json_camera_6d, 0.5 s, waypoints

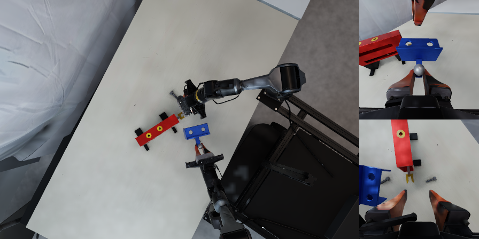R 38 -70 1333, -35 16 92, -40 -92 0, 51. L 86 120 1378, -27 -76 60, 96 -22 16, 16. Camera 1469, 0 -4 -100
{"right": {"position": [0.038, -0.070, 1.333], "rotation": [-0.846, 0.372, -0.383, -0.403, -0.915, 0.002], "gripper": 0.051}, "left": {"position": [0.086, 0.120, 1.378], "rotation": [-0.007, -0.616, -0.788, 0.963, -0.216, 0.159], "gripper": 0.016}}

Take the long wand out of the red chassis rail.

{"right": {"position": [0.016, -0.027, 1.377], "rotation": [-0.820, 0.501, -0.276, -0.530, -0.847, 0.038], "gripper": 0.050}, "left": {"position": [0.023, 0.167, 1.392], "rotation": [-0.157, -0.584, -0.796, 0.904, -0.409, 0.122], "gripper": 0.000}}
